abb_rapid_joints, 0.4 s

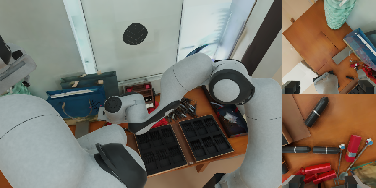R joints 34 39 37 -109 -61 137 -25, 263 281 111, 32 6 -95, -1 100 6, 50. L joints 35 -55 18 -136 15 82 26, 102 562 507, 0 0 -100, 91 -41 0, 78. Camera -259 118 965, 65 5 -76, 8 -100 0
T_ROB_R: MoveAbsJ [34.0,38.9,37.1,-108.7,-61.0,136.6,-25.1], vmax, fine, tool0;
T_ROB_R: g_MoveTo 50.2;
T_ROB_L: MoveAbsJ [34.6,-55.2,18.4,-136.1,15.3,82.4,26.5], vmax, fine, tool0;
T_ROB_L: g_MoveTo 78.0;

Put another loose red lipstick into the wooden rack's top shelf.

T_ROB_R: MoveAbsJ [42.4,46.1,32.1,-100.5,-64.7,137.5,-19.0], vmax, fine, tool0;
T_ROB_R: g_MoveTo 50.4;
